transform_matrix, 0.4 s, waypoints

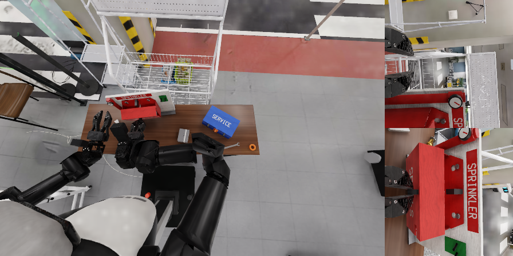R 442 42 214, 82 12 -56, 14 -99 0, 10. L 491 258 205, 100 -7 3, -6 -100 -6, 29. Camera 240 -253 854, 26 0 -97, 2 -100 0
right matrix: 0.555 0.141 0.820 0.442 0.076 -0.990 0.119 0.042 0.828 -0.004 -0.560 0.214; gripper: 0.010
left matrix: -0.037 -0.065 0.997 0.491 -0.058 -0.996 -0.067 0.258 0.998 -0.060 0.033 0.205; gripper: 0.029

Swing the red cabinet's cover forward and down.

right matrix: 0.404 0.147 0.903 0.401 0.055 -0.989 0.136 0.035 0.913 -0.005 -0.407 0.176; gripper: 0.004
left matrix: -0.037 -0.065 0.997 0.492 -0.057 -0.996 -0.067 0.258 0.998 -0.060 0.033 0.205
